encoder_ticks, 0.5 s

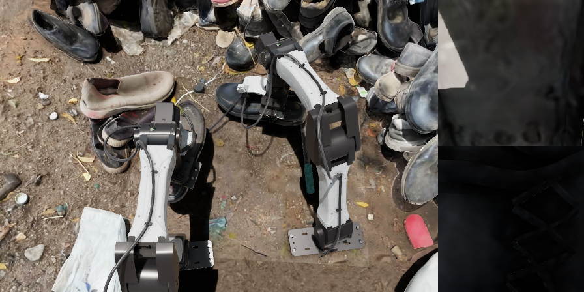R joints 13 124 104 -75 1 -57, 384 -119 57, -10 -4 -99, 94 -34 -8, 90. L joints -7 75 63 -80 0 19, 193 180 135, -4 0 -100, -44 -90 2, 88. Camera -64 93 1063, 33 -4 -94, -12 -99 0
2195,3462,3226,1192,2060,1400,90,1966,2903,2762,1139,2050,2263,88

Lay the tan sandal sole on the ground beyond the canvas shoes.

2246,3301,3051,1259,2049,1436,49,2197,2947,2893,1073,2048,2333,47
